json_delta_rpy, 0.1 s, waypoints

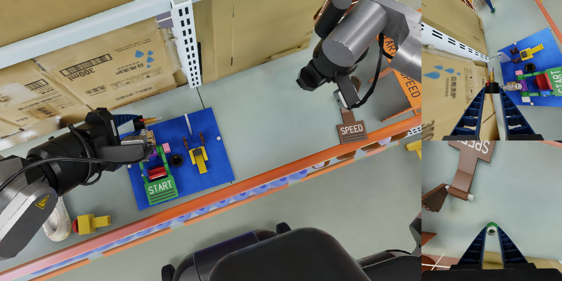R 412 -327 30, 1 0 -100, -23 97 0, 24. L 414 111 155, 34 -62 -70, -84 14 -53, 30. Camera 205 11 846, 18 -6 -98, -33 -94 0

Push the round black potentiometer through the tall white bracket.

{"right": {"position": {"x": 0.7, "y": -0.4, "z": 0.3}, "rotation": {"roll": 0.2, "pitch": -0.1, "yaw": 0.0}, "grip": 0.00}, "left": {"position": {"x": 0.5, "y": -16.6, "z": -30.2}, "rotation": {"roll": -3.3, "pitch": 1.3, "yaw": 0.8}, "grip": 0.00}}
